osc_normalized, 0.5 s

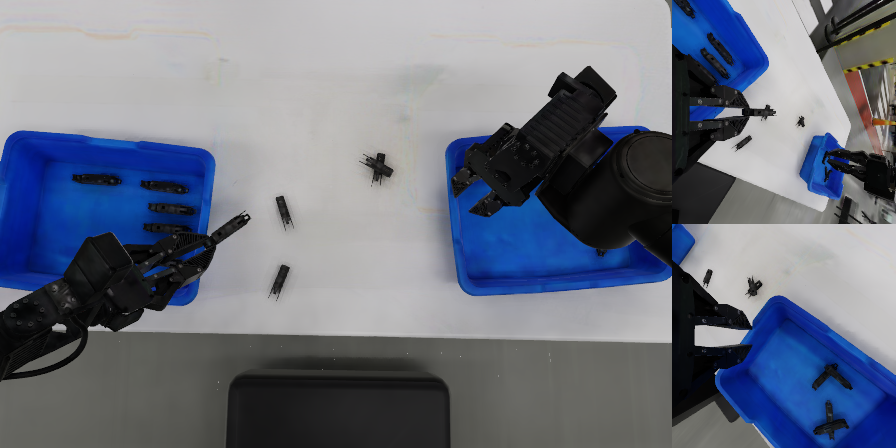R 449 -182 112, -10 9 -99, -72 -69 0, 25. L 368 192 127, 44 -57 -69, -78 -62 1, 13. Camera 300 8 851, 14 0 -99, 2 -100 0

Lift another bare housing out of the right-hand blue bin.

[0.102, -0.373, -0.097, 0.045, 0.036, -0.351, 0.54, 0.049, 0.282, -0.003, 0.047, 0.017, -0.372, 1.00]
